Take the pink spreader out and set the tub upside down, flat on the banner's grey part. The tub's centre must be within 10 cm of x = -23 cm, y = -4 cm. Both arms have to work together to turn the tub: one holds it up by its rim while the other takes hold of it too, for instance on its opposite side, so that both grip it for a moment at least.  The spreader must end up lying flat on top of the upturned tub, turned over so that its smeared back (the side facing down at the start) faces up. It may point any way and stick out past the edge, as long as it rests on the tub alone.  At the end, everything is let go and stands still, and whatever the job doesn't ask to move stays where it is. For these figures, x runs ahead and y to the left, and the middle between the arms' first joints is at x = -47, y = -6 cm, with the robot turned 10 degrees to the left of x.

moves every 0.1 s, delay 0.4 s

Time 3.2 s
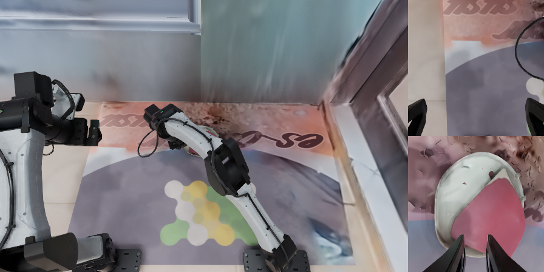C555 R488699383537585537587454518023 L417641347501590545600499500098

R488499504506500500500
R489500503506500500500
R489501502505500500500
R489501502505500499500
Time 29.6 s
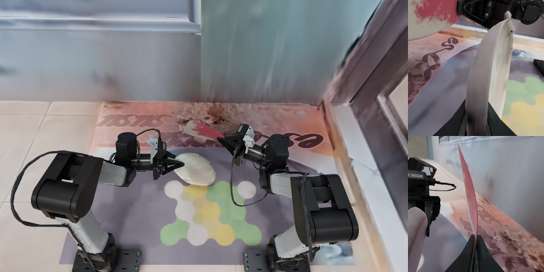C555 R512665364411502545545500589002 L484684351599512508508495400013

R503497495426501534499 L501510508578506514490
R503497495426501534499 L501510508578506514490
R503497495446501525499 L512513499556498512490
R503497495467501516499 L522516489533489509490
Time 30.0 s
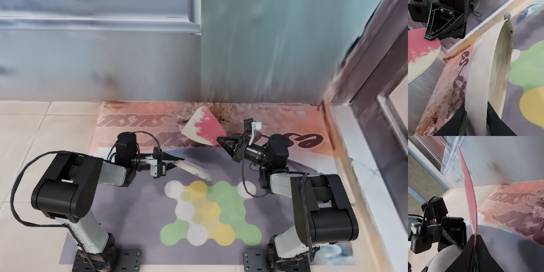C555 R512666364411502545533571562002 L484683351599512508497567426013

R503497495484501508499 L521520488511486506490
R503498495492501504499 L517522493497482504490
R503497495497501502499 L514519501495479503490
R503497495 L514519501493480503490
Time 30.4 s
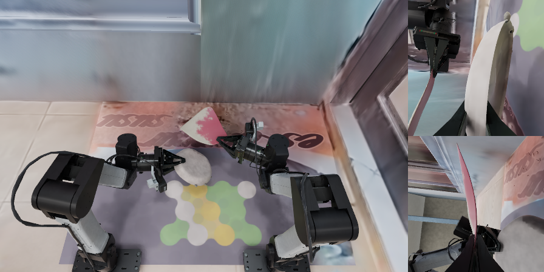C555 R512666364411502545506600506002 L486683349599512510489599492013

R503497496 L510519504492480502490
R502498498 L505516510493482502490
L502519512492484502490
L500522512492486502490
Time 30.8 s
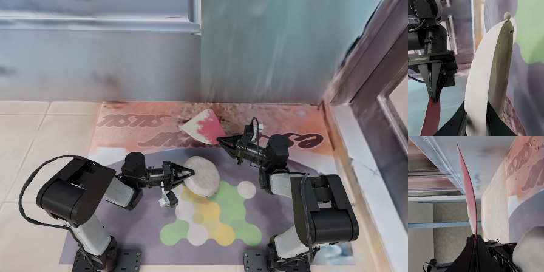C555 R513666363411502545501600496002 L493686340598512517488599502013

L500524510493488503490
L500525508492489503490
L500523508493489502490
L501524507493489502490
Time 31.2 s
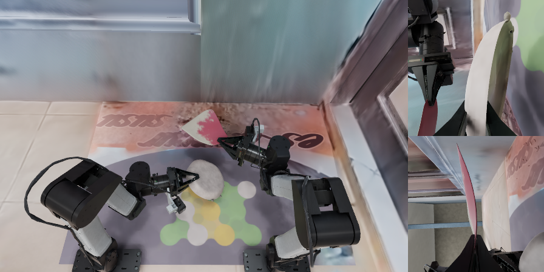C555 R513666362411502546500600495002 L496687338596512525488599501013

L499523508493490503490
L498520509493491503490
L497516510494491502490
L497516509494492502490
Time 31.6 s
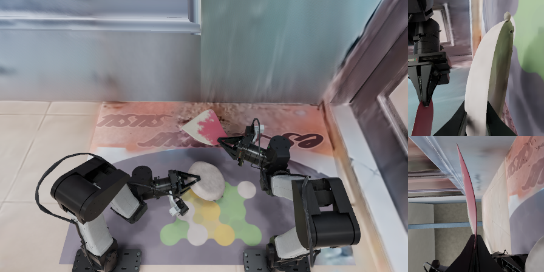C555 R513665362411502546500600496002 L497689338595512528488599500013

L498516508494492502490
L497516508494493502490
L497512508496494502490
L498506507498495501490
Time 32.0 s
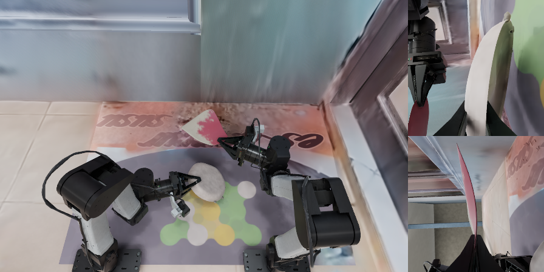C555 R513665362411502546500600496002 L498691337595513530487599498013

L498503505499496501490
L499503503
L499503502
L499503501
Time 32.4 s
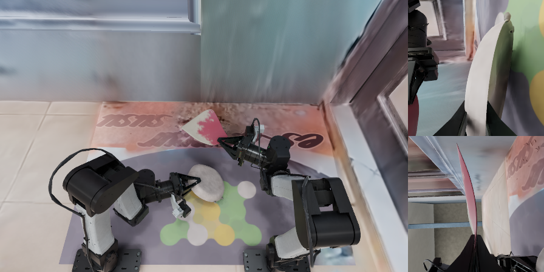C555 R513665362411502546500600496002 L498694338593516533486599494013

L499502501
L499502501
L499502501
L499502501
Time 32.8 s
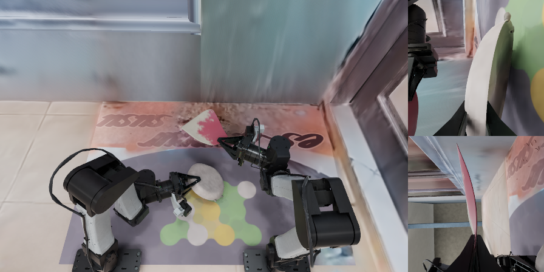C555 R513665362411502546500600496002 L497694339592516535486599493013

L499502501
L499502501
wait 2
L500500500500500500540
L500501500500500500540
L501496500502501499534
L502495498502502498509
L502495497502502498500
L502497497501502499500
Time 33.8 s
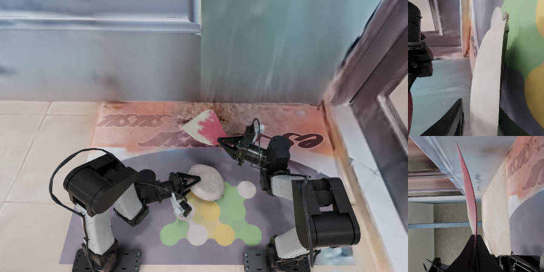C555 R513665362411502546500600496002 L497695339592518536484598491026

L501499498
L501499498
L500504497498502504500
L499508497496502509500
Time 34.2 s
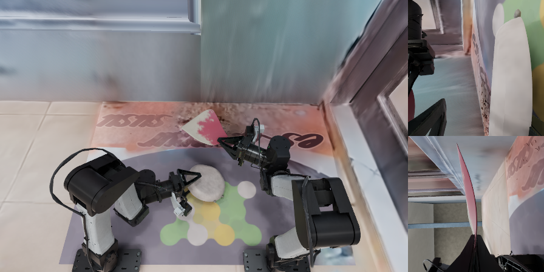C555 R513665362411502546500600496002 L497695340591517537485599492059

L498504498498502511500
L500495501502502511500
L501494505503502511500
L501494508504501511500
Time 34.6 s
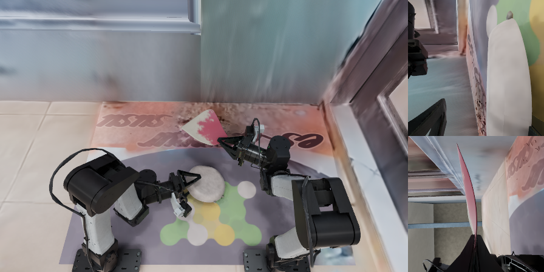C555 R513665362411502546500600496002 L497697340591521536482598489059

L500494508505501511500
L497495506505501511500
R503511489499496497499 L491491504506501507500
R505521479498492494499 L484489501507500503500
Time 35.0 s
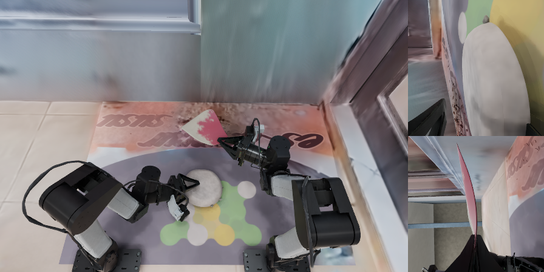C555 R513665362411502546500600496002 L494705336585542530464590476059

R504523475498490494499 L485488500507501500500
R503523470501487493499 L479488494504500500500
R503525467502485492499 L477487487502500501500
R503522470503486493499 L481483488
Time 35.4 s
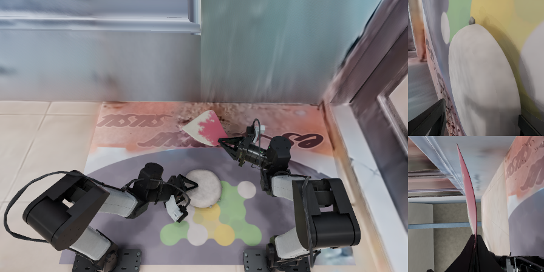C555 R514667361411504545502600494002 L491706335580552528453585476059

R502517471507485494499 L485472490503500499500
R502517472507485495499 L484468488500498501500
R502514474509485495499 L485459491502496501500
R501504483513488497499 L492459501506497499500
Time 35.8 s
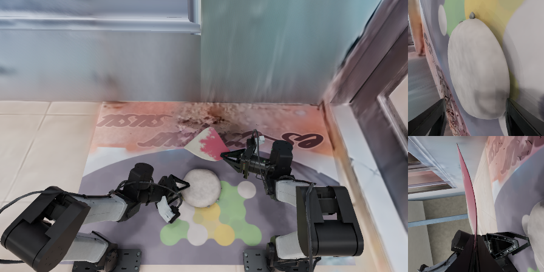C555 R516677353408514536510599486002 L484703334578554532452584476059

R501497491517489498499 L493461506507496499500
R501496494515490499499 L491469504504495501500
R501498495512491499499 L490470503504495501500
R501498498512492500499 L492470506505496501500
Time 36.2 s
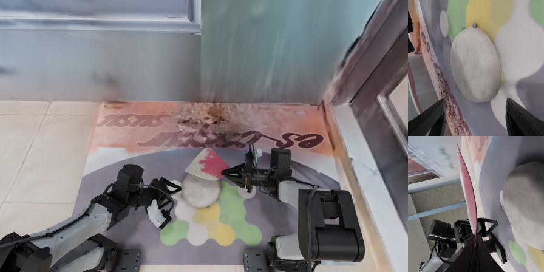C555 R517687342405523523518596478002 L478697328575558532450581471059

R500499499510493500499 L493474506505496501500
R500498500508494501499 L495477505505497501500
R500497501506495501499 L495479505504497500500
R500497502505495501499 L495480505504497500500
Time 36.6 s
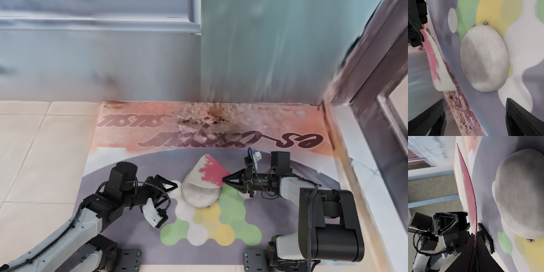C555 R518689338405525518523596484002 L475690327574559534450581470059

R500497502504496501499 L495480504504497500500
R500498503504496501499 L495480504504497500500
R500497504504497502499 L496482505504498500500
R499497506504498502499 L497485505504498500500
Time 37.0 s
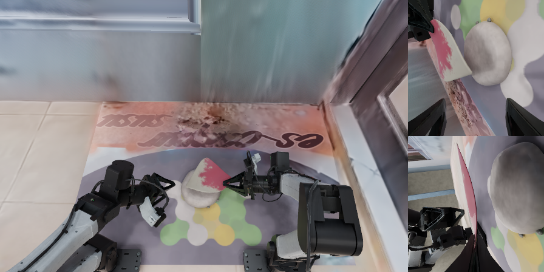C555 R518691335405527513526596489002 L473686327572559536449580469059

R499495506503499502499 L498487505503499500500
R499495506 L498488505503499500500
R499495505 L499488505503499500500
R499495505 L499489504504499500500
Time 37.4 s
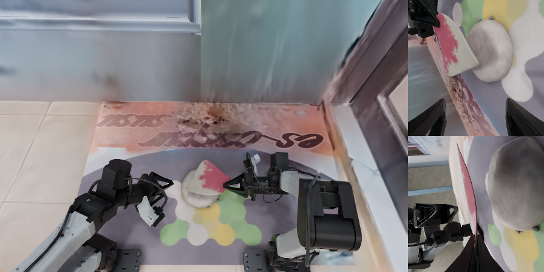C555 R518692334405528511527596492002 L472684327571560537449580468059

R499495505 L499491503503499500500
R499496503 L499495502
R499497501 L500497501
hold
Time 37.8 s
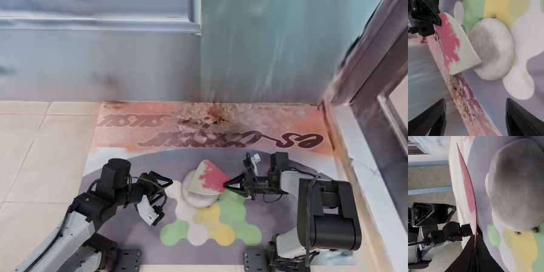C555 R518691334405528511527596493002 L472682327571559538450580468059

hold
hold
hold
hold
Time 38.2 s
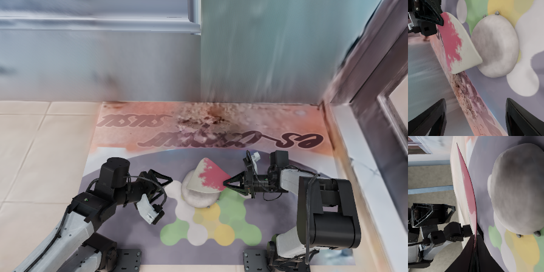C555 R518691335404527511526596494002 L472681328570559540450581469059

R497511500
R494519501
R493524497496500500499
R493525488489500500499
R495523487489500500499
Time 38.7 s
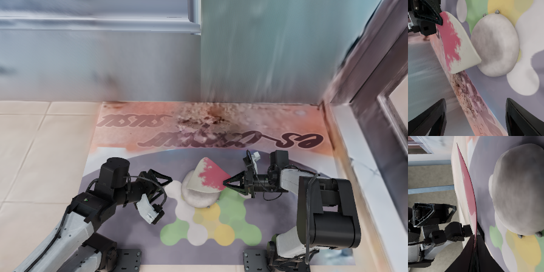C555 R518690336404526512526597496002 L472681328570559540450581470059

R496520488491500499499
R497519488492500499499
R497517488493500499499
R497517488494500499499
